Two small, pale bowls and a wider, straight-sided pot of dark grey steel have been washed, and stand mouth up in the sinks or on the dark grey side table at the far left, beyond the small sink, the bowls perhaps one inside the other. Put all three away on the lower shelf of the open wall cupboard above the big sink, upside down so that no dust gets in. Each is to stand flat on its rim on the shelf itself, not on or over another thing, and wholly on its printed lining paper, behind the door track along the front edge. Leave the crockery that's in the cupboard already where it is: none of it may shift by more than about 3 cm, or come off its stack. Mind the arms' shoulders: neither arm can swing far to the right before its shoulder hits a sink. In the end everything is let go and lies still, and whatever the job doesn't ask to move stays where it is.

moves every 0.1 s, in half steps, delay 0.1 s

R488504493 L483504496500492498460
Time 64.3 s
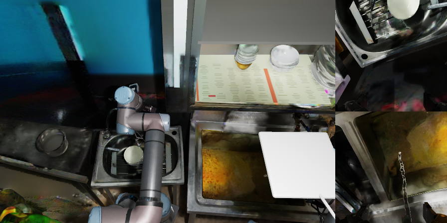C553 R642757378519587546407500537087 L464759446516588545406499535088

R476510487 L463506490499484496460
R441518483498488499460 L417514478498464490460
R408526482497476497460 L379520466497448486490
R365534494495456495460 L342526456494432483463
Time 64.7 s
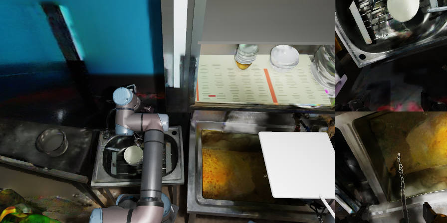C553 R638759377518587546406501535087 L458760445514588546404501526066

R333538506492440494490 L316532450491422479478
R309538515492428492460 L302536449488414476493
R296540522491420490472 L291540450486412475500
R289542528489416488487 L286542455484410473500
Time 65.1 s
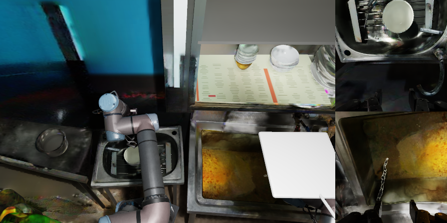C553 R618763378509588547401504511047 L436765439506589546401510494044

R285544531489414488488 L285542457484410473500
R284546533489414488494 L283544458484412473500
R283546538489414488500 L283546458485412473500
R283548540489416488500 L283548458487412472500
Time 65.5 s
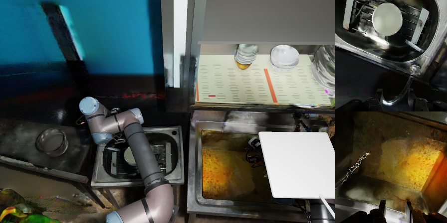C553 R592768382497590544404509475035 L410770434500591540412519457044

R284548542489418488500 L282548456490412474500
R284550544491420488500 L284548453492412473500
R284550544491420488500 L284550451492412473500
R284552542493422487500 L285550451494414473500
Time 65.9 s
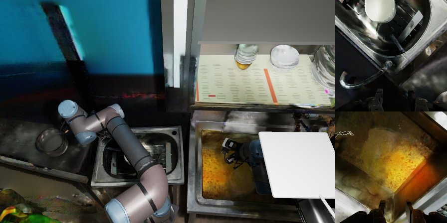C553 R567774387487592537418511444036 L384775429497593536436525428044

R282552542495422487500 L285552449494414473500
R281552538497422486500 L285552449494416475500
R282552536499422486500 L285554449496416474500
R282554534501424485500 L285554449497416476500
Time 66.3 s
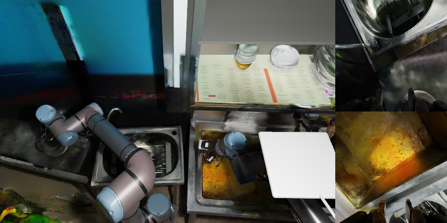C553 R541781392482594529441514420036 L359782424495595531468528410044

R282554532501424487500 L285556451499416476500
R284556531503426487500 L298554450499420478500
R284558531503426487500 L308552452499424480500
R284560531504428489500 L349542461500440484500
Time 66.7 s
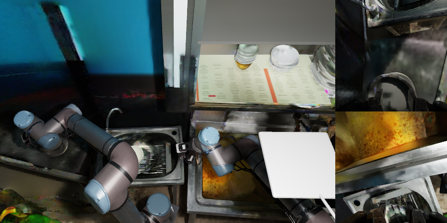C553 R515787396479595524470517406036 L334788418494596529503529404044

R284562531506428488500 L384534469501454487500
R285562531506428490500 L427522478500470492500
R285564531508430492500 L456512488501482496500
R285564531511430493500 L478506493500492498500
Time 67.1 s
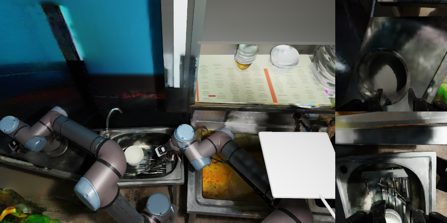C553 R490794400477595519500520402036 L321792415494596528522528407044

R285564529511430493500 L489502496
R291564528513432495500 L493502497
R296564524513432495500 L496502499
R329556517512442497500
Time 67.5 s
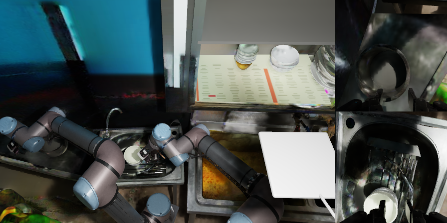C553 R464801404474595517528524407036 L319792414493596527523528407044

R361548512510452498500
R407534505506468499500
R443522503504480499500
R469512501502490500500
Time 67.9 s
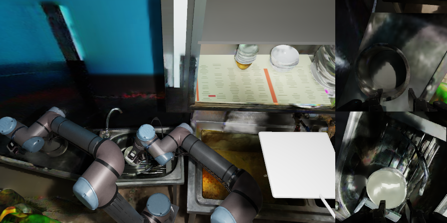C553 R449807405472595515545527415036 L319792414493596527523528407044

R485506499
R492504500
R496502499
hold
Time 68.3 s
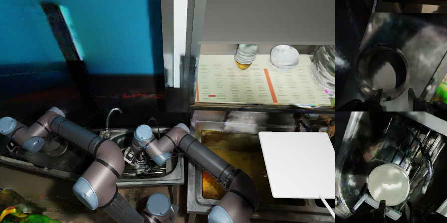C553 R447807405472595515547527416036 L319792414493596527523528407044

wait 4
R507512496
R513524493
R525548484501500498500
R534564480
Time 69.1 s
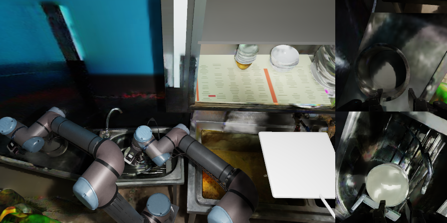C553 R448810405472595515547527416036 L319792414493596527523528407044

R531574483
R524578486
R511574495
R500568502
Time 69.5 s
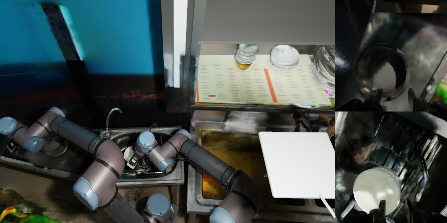C553 R451819402473595515547527416036 L319792414493596527523528407044

R493560506
R491558506
R493544506
R495530503
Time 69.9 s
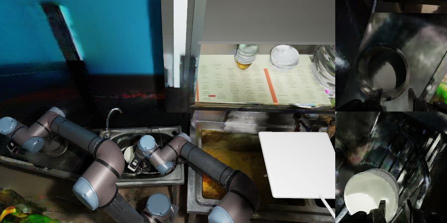C553 R450826403473595516547527416036 L319792414493596527523528407044

R497520503
R499512502
R499506502
R500504500
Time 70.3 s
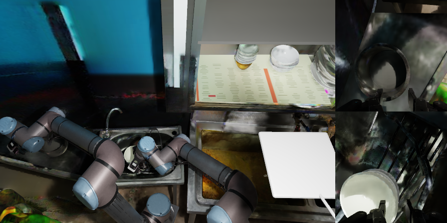C553 R450828403473595516547527416036 L319792414493596527523528407044

hold
hold
hold
R500502500500500498464
R500502500500500498464
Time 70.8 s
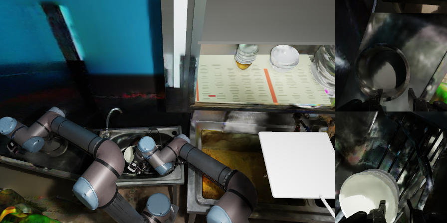C553 R450829403473595516547527416036 L319792414493596527523528407044

R500504500500500498464
R499504502
R499502502500500500473
R498502500500500500488
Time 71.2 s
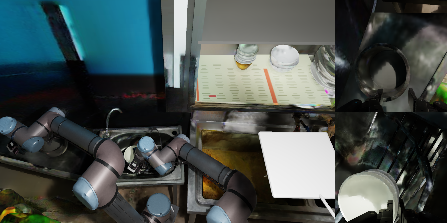C553 R450829403474595516547527416006 L319792414493596527523528407044

R498500500500500500493
R500500500500500500493
R500500500500500500494
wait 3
R500486500
R500472500
R500440500
R500408500500502502494
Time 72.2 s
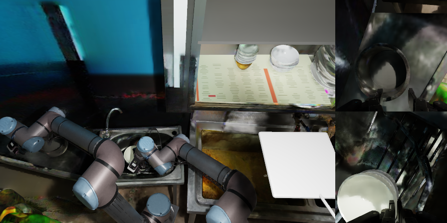C553 R450829403474595515548526416006 L319792414493596527523528407044

R513382495495516505494
R526368488489530507494
R548368479478554511494
R569370470469574515494
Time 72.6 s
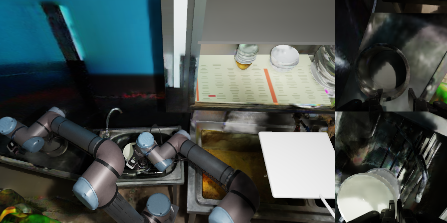C553 R451816402474595514540524412006 L319792414493596527523528407044

R583376460461590519494
R596384453456600522494
R602388452453604527494
R604392451452606532494
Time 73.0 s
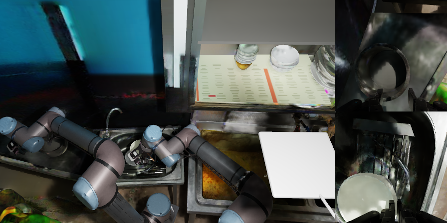C553 R461801398470595509503511401006 L319792414493596527523528407044

R604394451451606536494
R604396453452606542494
R603394456453604546494
R603392458454602552494
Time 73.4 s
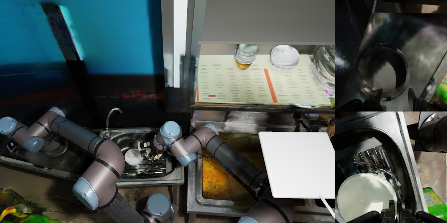C553 R474789392459591506460488409006 L319792414493596527523528407044

R606390459458600557494
R606386461461598560494
R608380463464598566494
R611376464467596569494
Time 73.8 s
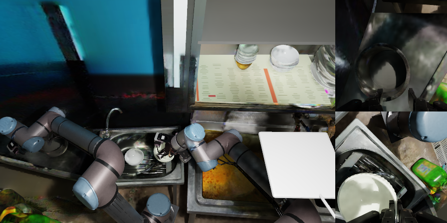C553 R486776388443581512433461437006 L319792414493596527523528407044

R615370465472594574494
R619366464477592577494
R624362467484588582494
R626360469493586584494
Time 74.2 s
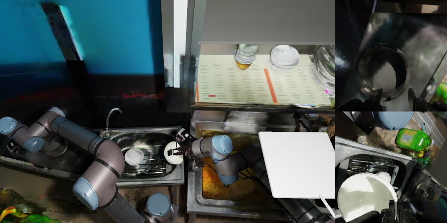C553 R500760384429563530430435471006 L319792414493596527523528407044

R633356471504584587494
R639356472512580589494
R647354470525576591494
R655352468536572592494
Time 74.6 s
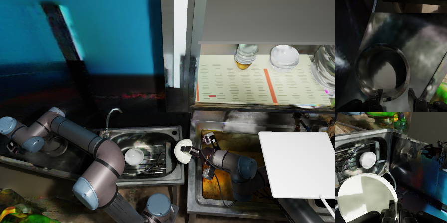C553 R515744382426536557451413491006 L319792414493596527523528407044

R664352462545566590494
R671352457555562588494
R677356449564556584494
R682358444569552578494
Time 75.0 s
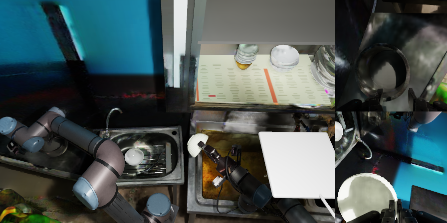C553 R534726378440497580482403483006 L319792414493596527523528407044

R685362441574550573494
R687364440577550568494
R689366446580550562494
R688368452583550557494
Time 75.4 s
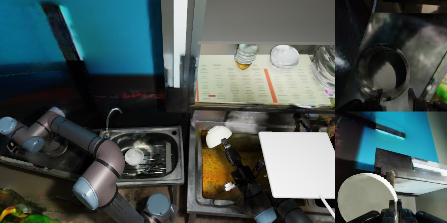C553 R556709372464457583503411455006 L319792414493596527523528407044

R689368467586552552494
R688368479589554549494
R684378498590554545494
R680390514589554541494
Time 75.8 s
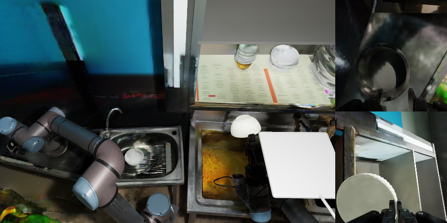C553 R579692369494425566507434425006 L319792414493596527523528407044

R654418543576546534494
R627444569564538526494
R587476593543526517494
R556500610527516510494
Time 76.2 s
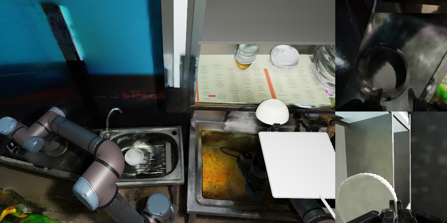C553 R596683375515409539498460408006 L319792414493596527523528407044

R532520601513508505494
R518534588507504503494
R508534562
R505530540
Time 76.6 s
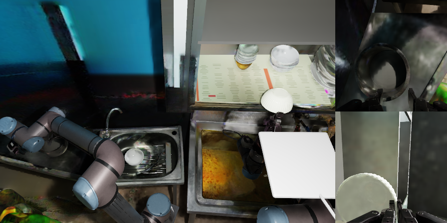C553 R600685387518408534496465406006 L319792414493596527523528407044

R503522522
R503512512
R501506506
hold
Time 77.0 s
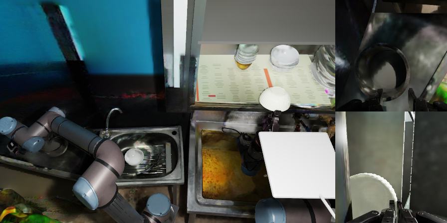C553 R600688390518408533496465406006 L319792414493596527523528407044

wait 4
R500504500
R500506502
R501514506
R500522510
R501528514
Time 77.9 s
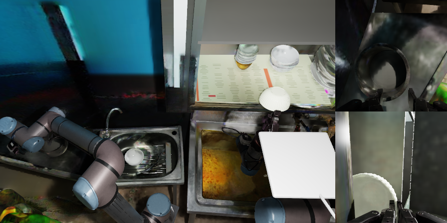C553 R600689390519407533496466406006 L319792414493596527523528407044

R500534518
R500534518
R500532516
R499524513
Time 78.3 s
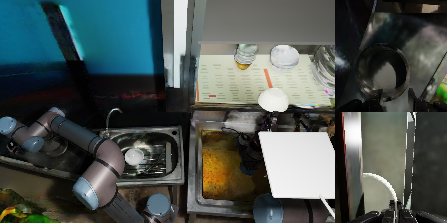C553 R601692392519407533496466406006 L319792414493596527523528407044

R500516508
R499512506500500500516
R499508504500500500516
R498514500498500500516
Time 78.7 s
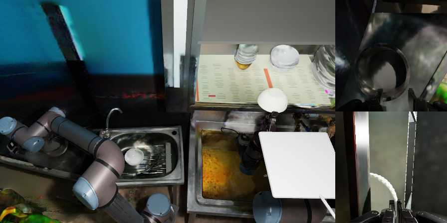C553 R601694393519407533496466406006 L319792414493596527523528407044

R495520497496500501516
R493534489492500500512
R490546484488500501500
R487548472475500500500
